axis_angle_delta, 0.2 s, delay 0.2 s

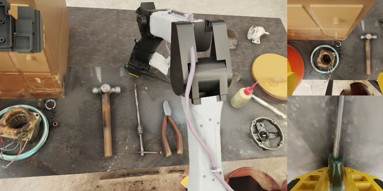R 476 -115 13, 6 16 -99, -95 32 0, 16. L 278 159 380, 47 1 -88, 2 -100 0, 94. Camera 1 -4 702, 47 -16 -87, -8 -99 14

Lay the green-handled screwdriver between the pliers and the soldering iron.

right position: -0.3 -0.4 4.4; rotation: -0.33 -0.88 0.35 1.3; gripper: 0.0
left position: 0.0 0.0 0.0
